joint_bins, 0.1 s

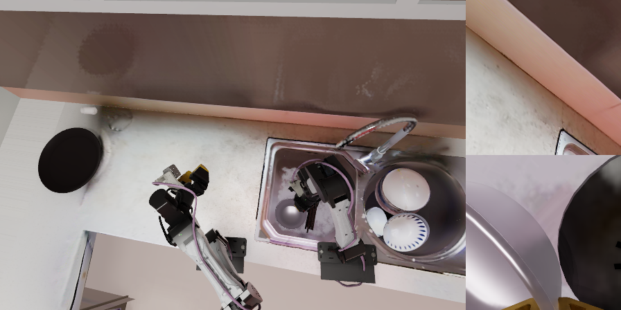R joints 25 132 40 -3 -19 -12, 186 -83 45, -21 27 -94, 55 -76 -34, 6. L joints 42 36 42 -38 44 -19, 232 282 464, 92 -12 -38, 16 -76 63, 68. Camera 2 -2 1373, 30 17 -94, 6 -99 -16

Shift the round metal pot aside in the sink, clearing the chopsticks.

128 128 128 128 128 128 0 128 128 128 128 128 128 181
